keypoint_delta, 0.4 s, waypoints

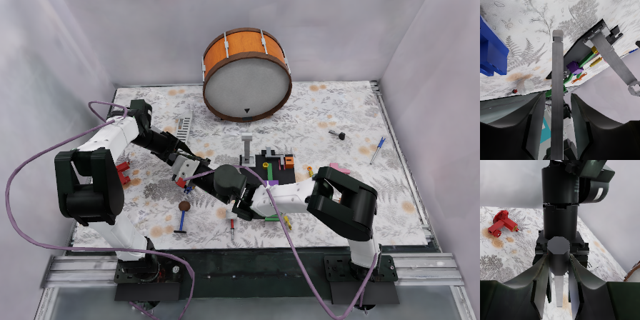R -190 639 387, -85 -12 52, 51 -46 73, 20. L -179 737 443, 56 82 12, 51 -45 73, 30. Camera 853, -2 86 51, 100 2 0

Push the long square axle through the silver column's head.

R500500500510491515490509485 L500503502497505496501500502
